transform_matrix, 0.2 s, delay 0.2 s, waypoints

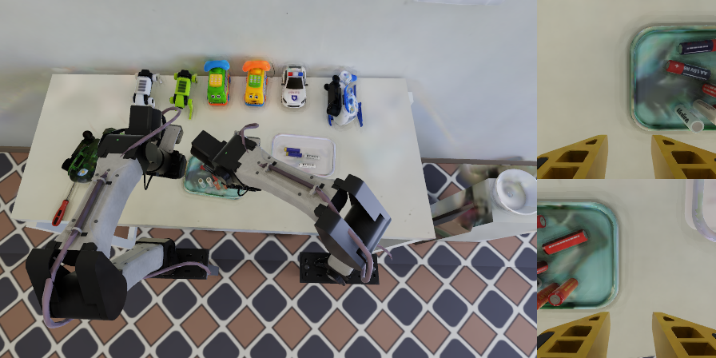R 215 25 103, 22 -5 -97, -10 -99 3, 26. L 241 221 108, 24 -3 -97, -12 -99 1, 26. Camera -37 -38 855, 32 1 -95, 3 -100 0
right matrix: 0.970 -0.104 0.221 0.215 -0.094 -0.994 -0.055 0.025 0.226 0.032 -0.974 0.103; gripper: 0.026
left matrix: 0.963 -0.121 0.240 0.241 -0.116 -0.993 -0.035 0.221 0.243 0.006 -0.970 0.108; gripper: 0.026

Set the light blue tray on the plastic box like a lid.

right matrix: 0.960 -0.111 0.255 0.219 -0.105 -0.994 -0.037 0.039 0.258 0.009 -0.966 0.101; gripper: 0.025
left matrix: 0.961 -0.108 0.254 0.241 -0.105 -0.994 -0.025 0.221 0.255 -0.003 -0.967 0.098; gripper: 0.025
